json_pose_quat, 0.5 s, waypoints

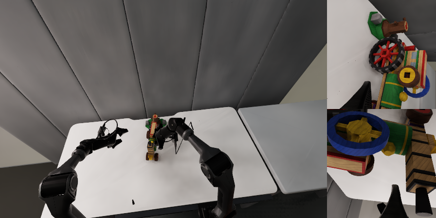R 373 -19 212, 12 49 -86, -99 8 -9, 45. L 435 170 202, 55 -65 -53, 17 -54 83, 90. Camera -75 -47 1007, 65 -4 -76, -9 -100 -3
{"right": {"position": [0.373, -0.019, 0.212], "rotation": [0.220, -0.663, 0.701, 0.140], "gripper": 0.045}, "left": {"position": [0.435, 0.170, 0.202], "rotation": [0.433, 0.849, 0.211, 0.215], "gripper": 0.090}}

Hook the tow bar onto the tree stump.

{"right": {"position": [0.446, -0.109, 0.191], "rotation": [0.275, -0.904, 0.315, -0.089], "gripper": 0.038}, "left": {"position": [0.435, 0.169, 0.202], "gripper": 0.091}}
